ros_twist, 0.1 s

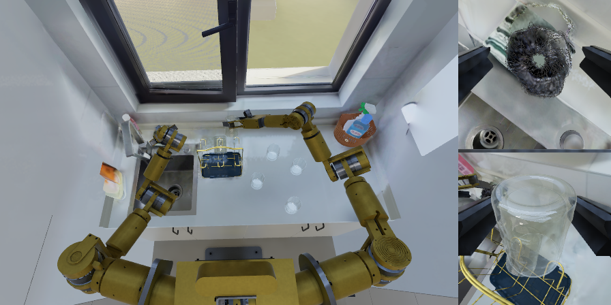R 650 -5 247, 46 61 -65, 53 -77 -35, 67. L 684 368 79, 47 26 -84, 59 -80 8, 87. Camera 8 2 1189, 45 1 -89, -3 -100 -2

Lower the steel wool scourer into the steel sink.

right_twist: {linear: {x: -0.011, y: -0.038, z: -0.045}, angular: {x: -0.20, y: -0.17, z: 0.19}}
right_gripper: {position: 0.027}
left_twist: {linear: {x: 0.020, y: 0.037, z: -0.040}, angular: {x: 0.13, y: 0.26, z: 0.12}}
left_gripper: {position: 0.088}
